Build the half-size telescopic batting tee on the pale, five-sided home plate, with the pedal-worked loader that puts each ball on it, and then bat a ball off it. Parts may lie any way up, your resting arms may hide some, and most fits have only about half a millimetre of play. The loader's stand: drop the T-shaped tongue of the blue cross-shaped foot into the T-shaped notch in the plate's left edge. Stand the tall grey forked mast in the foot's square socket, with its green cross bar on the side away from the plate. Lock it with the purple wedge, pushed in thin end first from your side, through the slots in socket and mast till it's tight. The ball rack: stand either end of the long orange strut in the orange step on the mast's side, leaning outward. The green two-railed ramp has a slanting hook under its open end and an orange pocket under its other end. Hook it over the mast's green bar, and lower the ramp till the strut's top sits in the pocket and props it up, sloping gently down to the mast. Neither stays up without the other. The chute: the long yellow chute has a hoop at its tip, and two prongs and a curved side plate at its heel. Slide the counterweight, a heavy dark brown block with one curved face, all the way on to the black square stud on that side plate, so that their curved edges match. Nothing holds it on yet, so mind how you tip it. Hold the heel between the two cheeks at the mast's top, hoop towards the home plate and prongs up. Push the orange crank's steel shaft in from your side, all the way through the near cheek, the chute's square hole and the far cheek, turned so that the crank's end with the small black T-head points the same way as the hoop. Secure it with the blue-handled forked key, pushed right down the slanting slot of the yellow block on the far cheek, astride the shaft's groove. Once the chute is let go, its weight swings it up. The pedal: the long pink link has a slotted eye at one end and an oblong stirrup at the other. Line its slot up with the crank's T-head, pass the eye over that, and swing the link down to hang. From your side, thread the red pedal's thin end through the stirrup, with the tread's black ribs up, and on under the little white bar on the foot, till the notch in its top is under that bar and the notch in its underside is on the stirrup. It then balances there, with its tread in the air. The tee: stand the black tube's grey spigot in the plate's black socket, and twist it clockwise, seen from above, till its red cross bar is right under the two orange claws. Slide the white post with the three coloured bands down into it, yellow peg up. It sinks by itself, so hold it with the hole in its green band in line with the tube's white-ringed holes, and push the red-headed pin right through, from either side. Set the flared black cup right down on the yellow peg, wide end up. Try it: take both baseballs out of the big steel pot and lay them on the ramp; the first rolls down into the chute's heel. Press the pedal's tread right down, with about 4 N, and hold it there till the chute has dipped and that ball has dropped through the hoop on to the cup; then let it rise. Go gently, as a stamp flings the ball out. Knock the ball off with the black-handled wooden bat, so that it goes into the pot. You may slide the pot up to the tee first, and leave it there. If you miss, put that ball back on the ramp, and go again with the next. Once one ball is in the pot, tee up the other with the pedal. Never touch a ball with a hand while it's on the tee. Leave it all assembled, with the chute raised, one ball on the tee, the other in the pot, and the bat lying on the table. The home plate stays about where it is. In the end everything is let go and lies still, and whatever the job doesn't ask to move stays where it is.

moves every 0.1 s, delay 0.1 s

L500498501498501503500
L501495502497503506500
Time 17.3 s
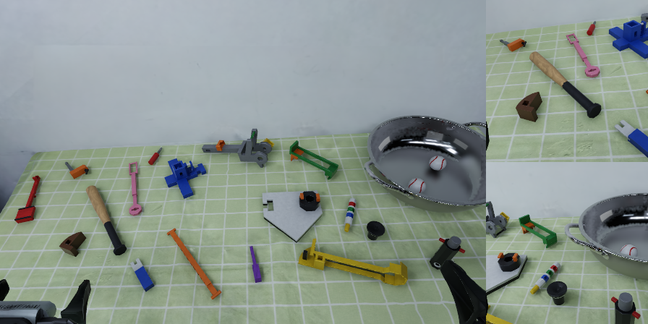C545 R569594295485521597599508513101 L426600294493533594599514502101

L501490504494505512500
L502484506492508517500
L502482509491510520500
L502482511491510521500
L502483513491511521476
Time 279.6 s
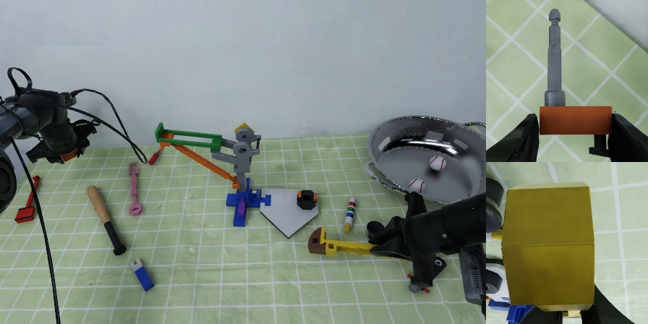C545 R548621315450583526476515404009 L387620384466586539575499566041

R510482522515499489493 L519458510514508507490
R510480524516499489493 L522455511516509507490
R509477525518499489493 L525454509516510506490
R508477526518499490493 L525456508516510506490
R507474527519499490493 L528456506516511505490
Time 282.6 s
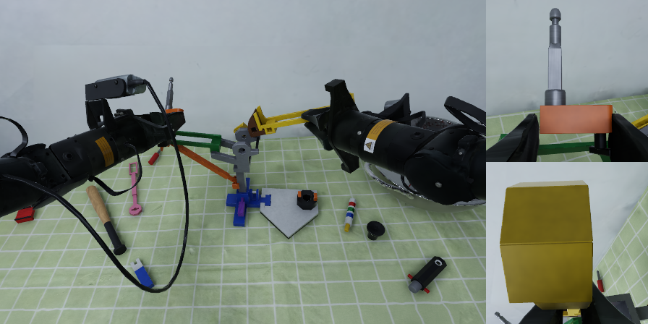C545 R521578352452532582527594479009 L465579357551527581585469457041

R475479498511491505493 L526501475499512495490
R474482497510491504493 L527502473499513495490
R475484496509492503493 L525501476499512496490
R480485496508493503493 L518498483500509497490
R486489497507495503493 L515498485500507497490
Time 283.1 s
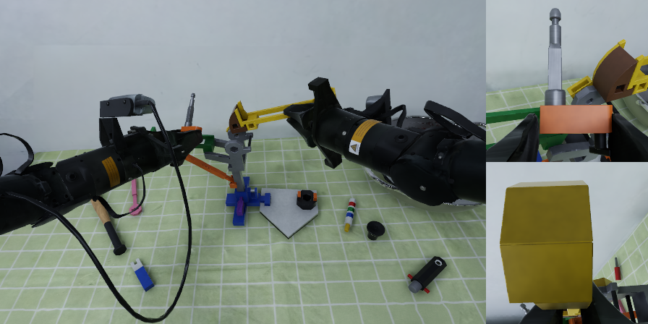C545 R514576353445525580526596488009 L473581348564526572576463446041

R490492498506496503493 L514498487500506497490
R492494498505497502493 L513498487500506497490
R493495497505497502493 L512497488500506497490
R494497497505498502493 L511497489500505498490
R495498497504498501493 L510497491500505498490
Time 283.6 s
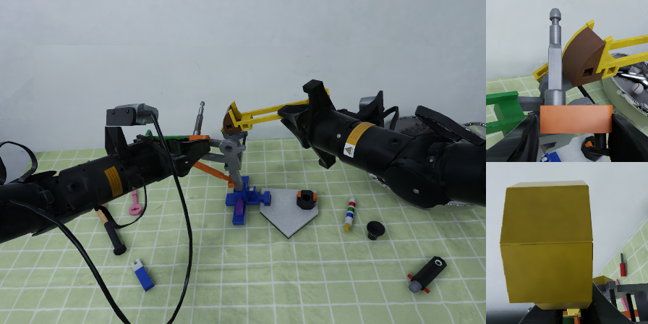C545 R512576353443523579525596490009 L476582344569525568571460443041

R496496498504498502493 L508496494501503499490
R497492500505499503493 L507495496501503499490
R498492500505499503493 L505496497
R499492499505500503493 L505495497
R499491499504500503493 L504495498
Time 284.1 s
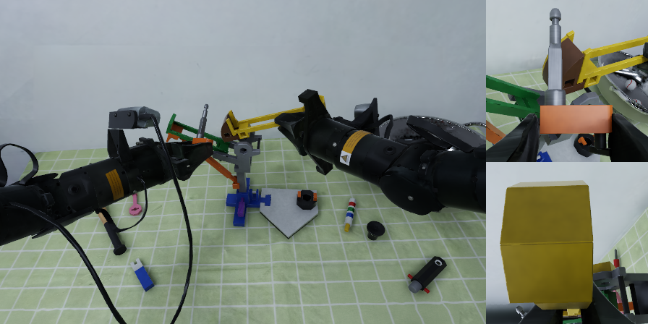C545 R511580352442523578527596491009 L478583343571525566569459441041

R499491500504500503493 L504496498
R499491500504499502493 L503496499
R499491500504499502493 L502497500
R499491500503500502493 L501498500
R499491500503500502493
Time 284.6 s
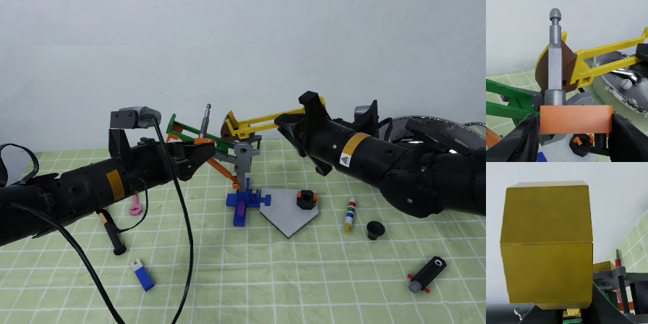C545 R511580352442522578526596492009 L479582342572524565568459440041

R499492500502500502493 L500498501
R499492500
R500494500
R500495500
R500495500
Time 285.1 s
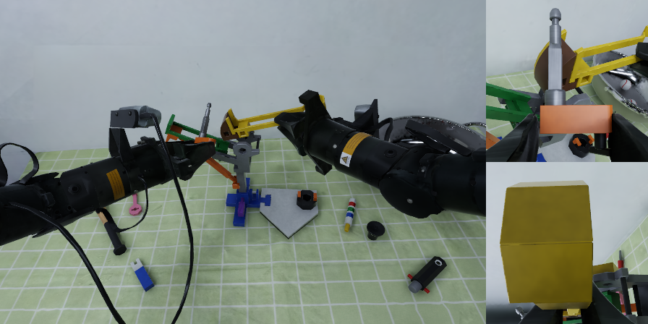C545 R511579352442521578526596493009 L479582342572524565568459439041

R500496500
R500496500
R500496500
R500496500
R500497500
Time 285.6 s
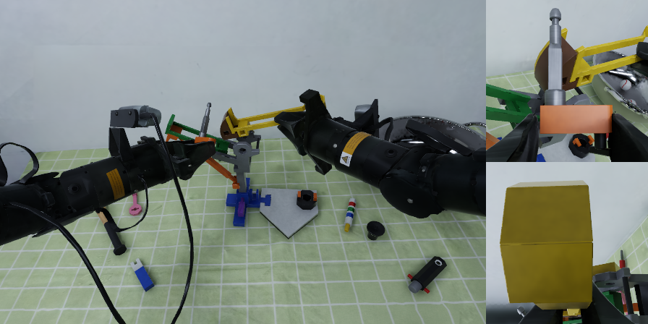C545 R511579352441521578525597493009 L479582342572524565568459439041

hold
hold
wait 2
R500503500501499500493
R500506500501498500493
R499507499
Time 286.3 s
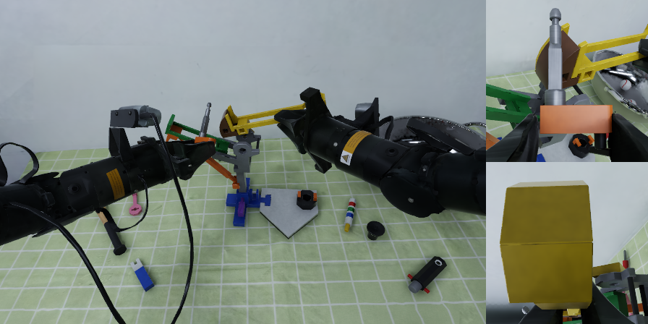C545 R510577352441519578524597495009 L479582342572524565568459439041

R500510499
R501513500
R502513500498499498493
R502513500498499498493
R502513500498500498493
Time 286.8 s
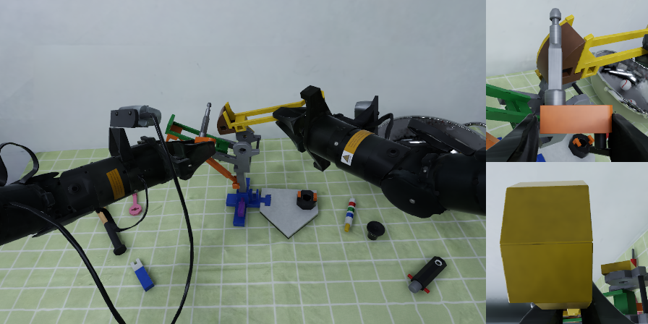C545 R510576352439517578523597497009 L479582342572524565568459439041

R501511500498500498493
R501507500
R500503500
hold
hold
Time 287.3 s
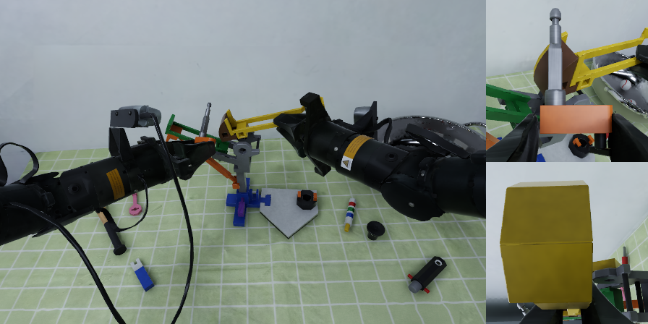C545 R510579351439519577524597495009 L479582342572524565568459439041

hold
R501501501
R501503501
R501504501
R501503500
R500502500
R500502500
R500503500
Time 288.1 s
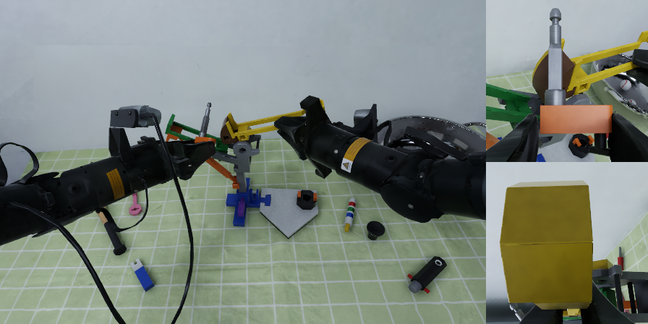C545 R511581352440520577525597495009 L479582342572524565568459439041

R500503500
hold
hold
hold
hold
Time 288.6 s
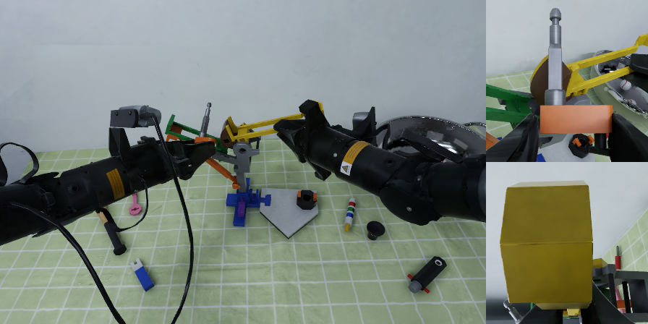C545 R510582351439520577526597496009 L479582342572524565568459439041

hold
hold
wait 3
R500502500
R500504500
R500506500
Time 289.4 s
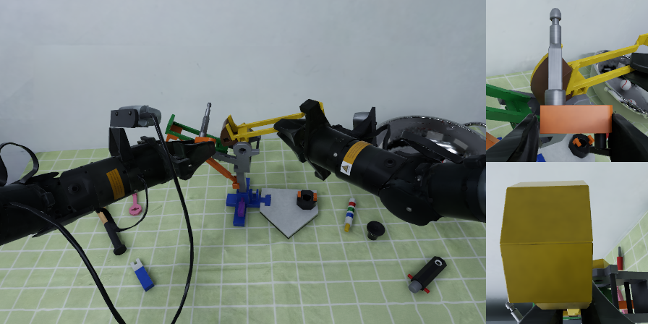C545 R510582352439519577525597496009 L479582342572524565568459439041

R500507500
R500507500
R500507500
R500506500
R500506500
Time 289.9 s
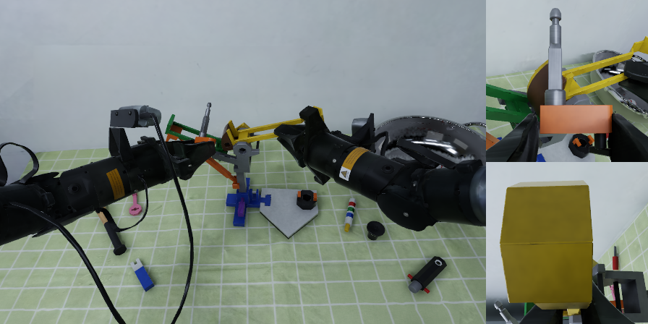C545 R510585351439519577525597495009 L479582342572524565568459439041

R500505500
R500504500
R500504499
R500504499
R500504499
R500504500
R500504500
R500504499
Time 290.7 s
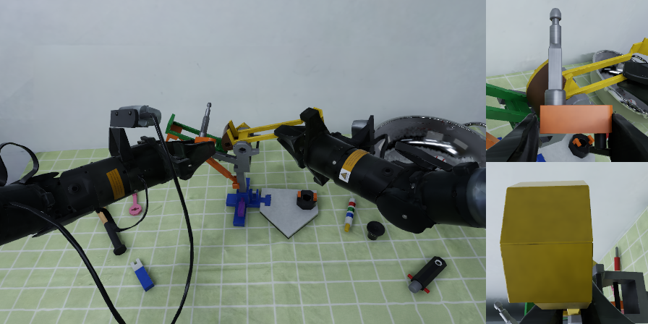C545 R511585352439518577524597496009 L479582342572524565568459439041

R500503500
R500503500
R500502500
hold
hold
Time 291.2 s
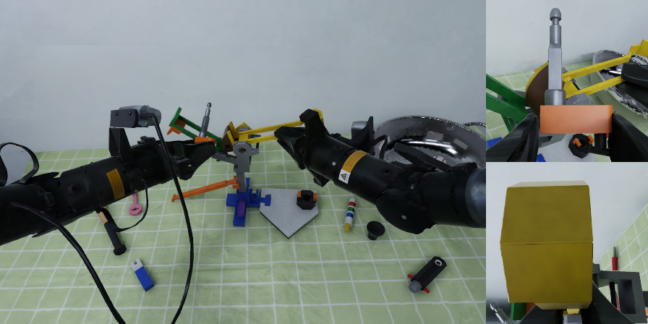C545 R511586352439519577524597496009 L479582342572524565568459439041

hold
hold
hold
hold
hold
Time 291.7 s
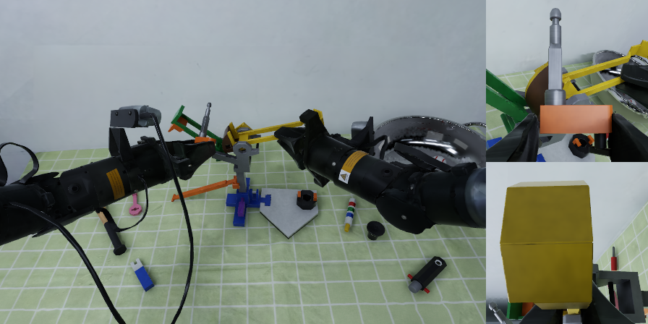C545 R511586352439519577525597496009 L479582342572524565568459439041

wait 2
L499500495
L498500490
L496501480
L495504472
L493508471499498501490
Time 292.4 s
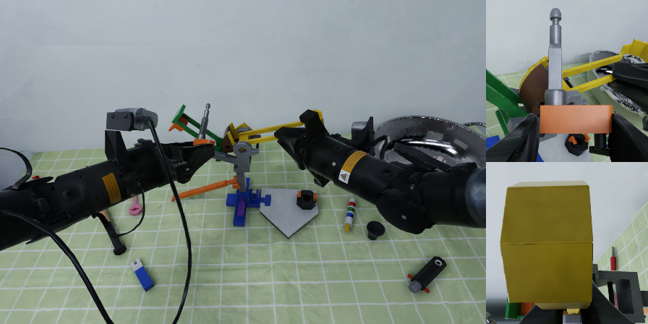C545 R511587352439519577525597495009 L478581338572523565568459439041

L491511473500497503490
L488521483499492508490
L485531493499487512490
L482539502496485516490
L481542506494486518490
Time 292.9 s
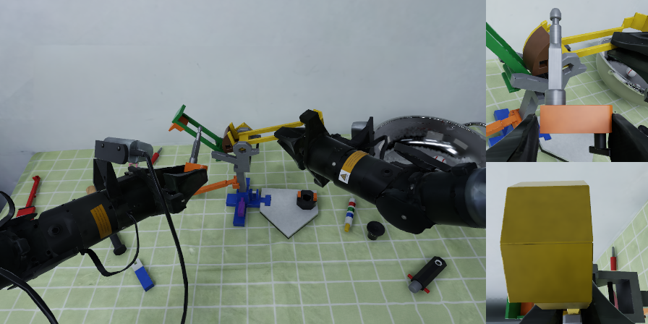C545 R511587352439519577525597495009 L476585330568526569573463443041

L481542507492487518490
L483544506490489518490
L484547504487491519490
L485546503486492519490
L487544502485494519490
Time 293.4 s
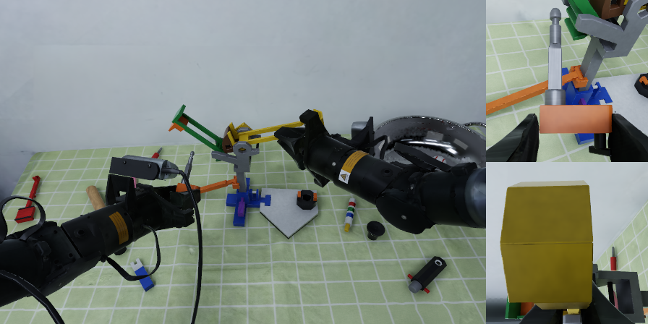C545 R511587352439519577525597495009 L469601333545549574589479459041

L489543501484495519490
L491543498482496519490
L493543495481498519490
L495541491480499517490
L497538489481500516490
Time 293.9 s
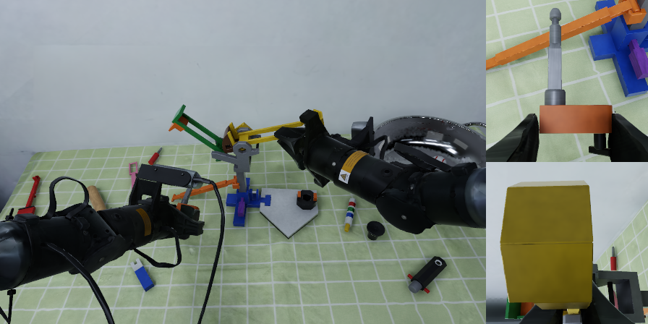C545 R511587352439519577525597495009 L466616333526573563594494467041

L498528491486501511490
L499524494489501508490
L500522496492501506490
L500519497493501505490
L499517499495500503490
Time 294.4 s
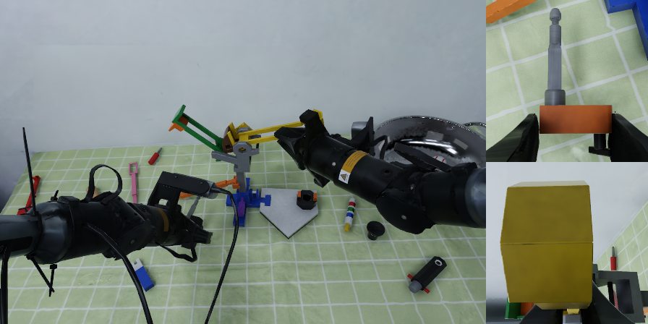C545 R511587352439519577525597495009 L466625332517584552594501467041

L499514500497501503490
L499513501
L499512502
L500508502
L500508502
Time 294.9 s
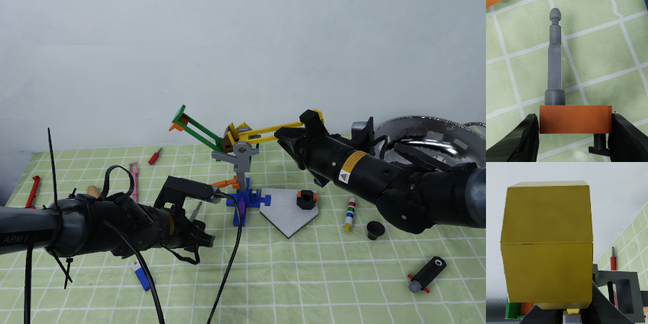C545 R511587352439519577525597495009 L466630332515586548594502467041

L500509503
L500508502
L500506501
L499504500
L499503499
